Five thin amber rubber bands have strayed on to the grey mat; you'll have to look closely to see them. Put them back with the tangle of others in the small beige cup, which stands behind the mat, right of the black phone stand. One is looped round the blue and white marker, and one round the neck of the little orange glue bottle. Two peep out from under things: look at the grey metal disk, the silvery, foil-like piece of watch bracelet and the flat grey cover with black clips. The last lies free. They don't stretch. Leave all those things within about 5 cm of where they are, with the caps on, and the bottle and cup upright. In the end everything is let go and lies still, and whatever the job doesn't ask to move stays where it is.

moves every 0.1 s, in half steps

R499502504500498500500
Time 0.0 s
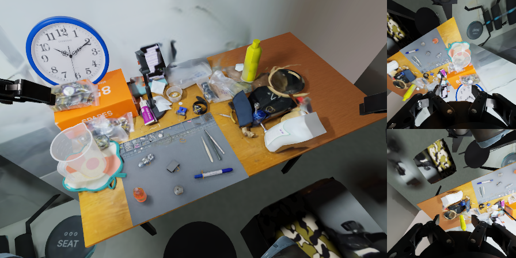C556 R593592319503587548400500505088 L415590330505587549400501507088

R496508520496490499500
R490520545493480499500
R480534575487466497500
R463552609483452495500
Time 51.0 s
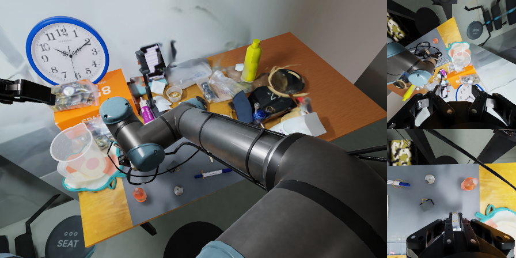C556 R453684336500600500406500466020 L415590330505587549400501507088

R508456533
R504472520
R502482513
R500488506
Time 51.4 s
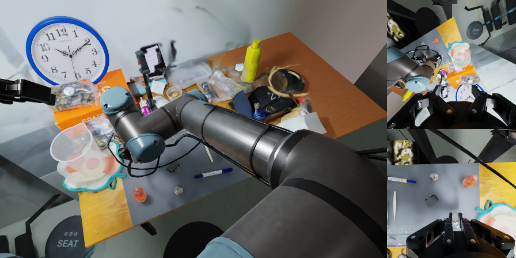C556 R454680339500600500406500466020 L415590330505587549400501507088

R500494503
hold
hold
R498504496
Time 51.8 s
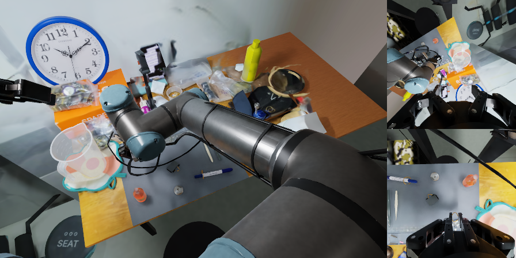C556 R454679339500600500406500465020 L415590330505587549400501507088

R498504496
R498504496
R500504497
R500504497
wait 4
R499500510
R499500534500494503490
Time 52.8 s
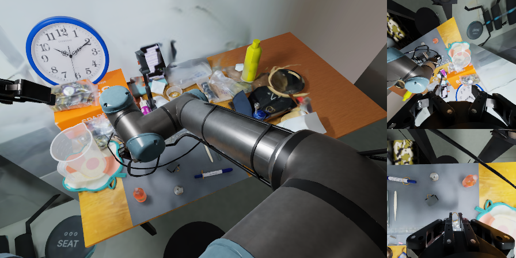C556 R454680339500600500406500465020 L415590330505587549400501507088

R499500574502486507490
R503498622504478511490
R507498668507468517490
R516498710510460519490
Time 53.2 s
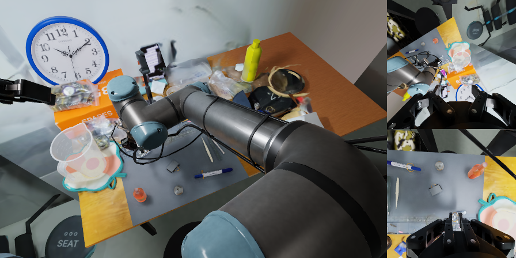C556 R454680348497600501409498460020 L415590330505587549400501507088

R529500743516454522490
R545502765518450521490
R541502708517462517490
R555502713519460514490
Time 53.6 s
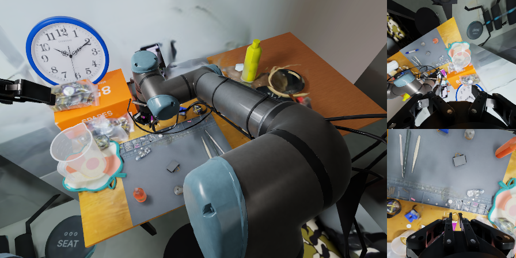C556 R457680380487599505419493441020 L415590330505587549400501507088

R570504715522458514490
R585504725525456514490
R594504723526456512490
R597504705526460510490
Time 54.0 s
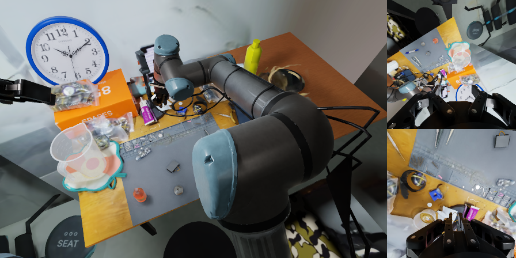C556 R466681406480597512431494428020 L415590330505587549400501507088

R589504671523466507490
R571502628519474506490
R548502585513482503490
R529500549509490502490
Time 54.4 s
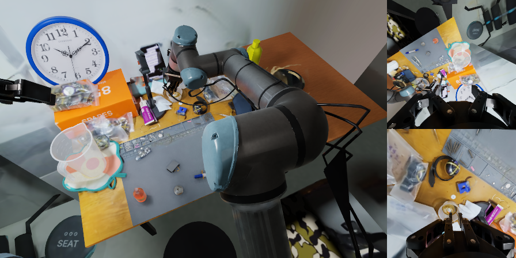C556 R475682421476596516440498420020 L415590330505587549400501507088

R515498526504494501490
R507498514
R505498507
R503498505
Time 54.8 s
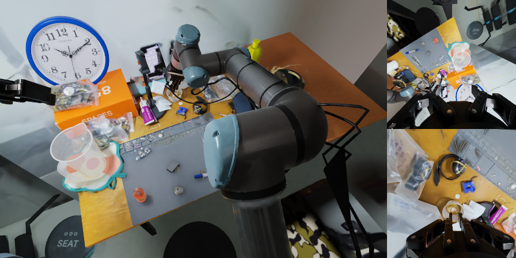C556 R476682424475595518442500419020 L415590330505587549400501507088

R503498503
hold
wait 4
R499510502
R499522507
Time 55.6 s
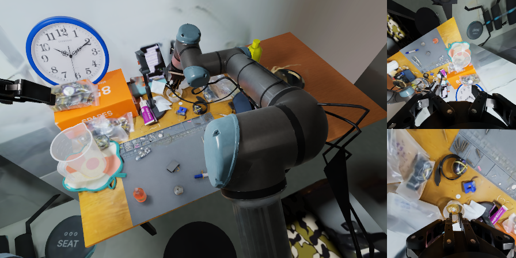C556 R477682425475595518442500419020 L415590330505587549400501507088

R499526507
R501536508
R499540507
R500538506
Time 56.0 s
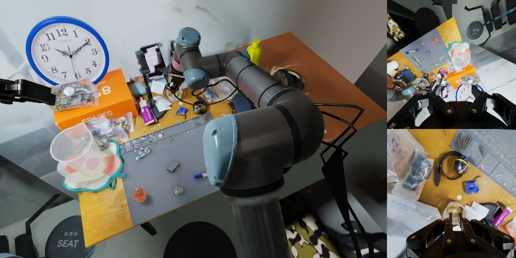C556 R477686426475595518442500419020 L415590330505587549400501507088

R499528504500500500514
R500520503500500500506
R500512500500500500506
R500506500500500500506
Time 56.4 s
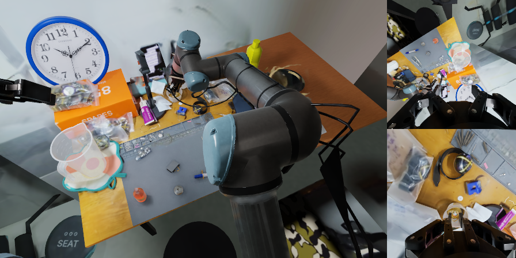C556 R477688426475595518442500419026 L415590330505587549400501507088

R500504500
R501504498
R501504498
hold
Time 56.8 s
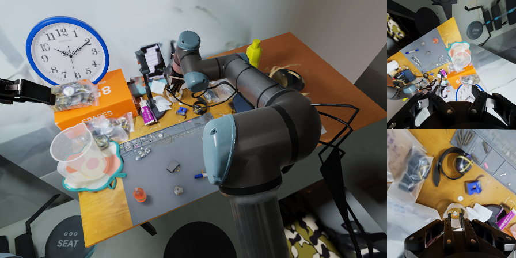C556 R477689426475595518442500419026 L415590330505587549400501507088

hold
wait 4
R499476502
R500452500
R500428484500500500513
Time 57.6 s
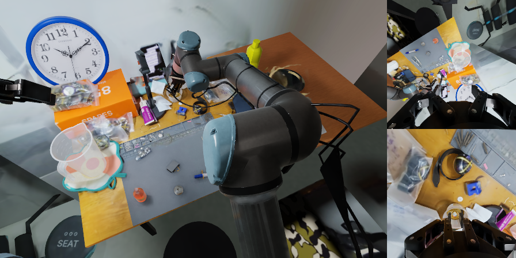C556 R477689426475595517442499419026 L415590330505587549400501507088

R499402470502500501513
R498396451502500501530
R498396435500500500530
R498408432500500500532
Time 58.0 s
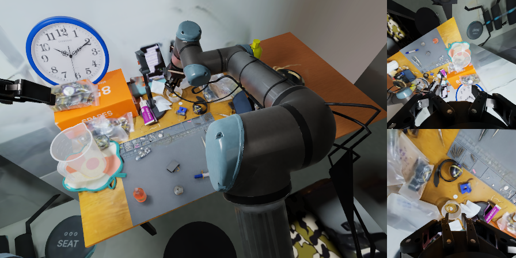C556 R477676421475595517442499418044 L415590330505587549400501507088

R498418435500500500527
R498440453500500500517
R498460469500502500510
R497476482
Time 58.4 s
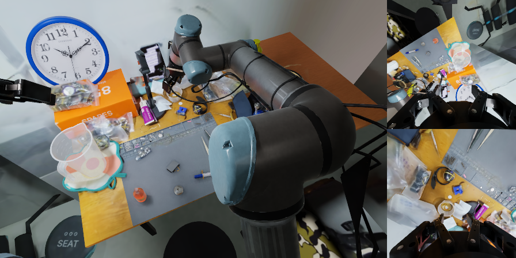C556 R477669415475595517442499419067 L415590330505587549400501507088

R498486490
R500490494
R500492497
R498494499
